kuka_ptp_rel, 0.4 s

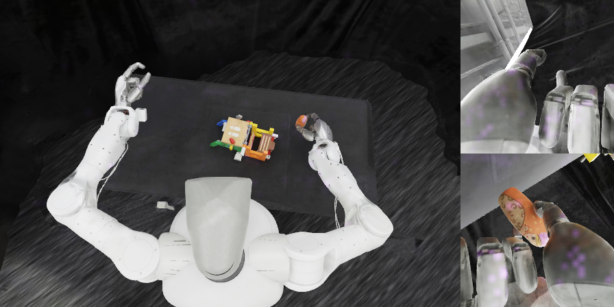R joints 35 -59 31 81 -68 -24 -11, 550 -326 117, 52 55 -65, -72 69 1, 33, tips -46 -76 199, -46 -120 200, -24 -78 98, -3 -82 92, 18 -87 80. L joints 82 -62 -6 80 -4 -18 24, 630 297 384, 60 -79 15, 80 57 -19, 32, tips -46 73 197, -45 113 197, -25 75 101, -5 78 96, 15 80 86. Camera 42 -27 1288, 30 1 -96, 2 -100 -1

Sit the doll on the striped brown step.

R: PTP_REL {A1 0.62, A2 -2.23, A3 0.05, A4 3.44, A5 -0.04, A6 2.30, A7 0.13}
R: GRIP(0.0)
L: GRIP(33.8)
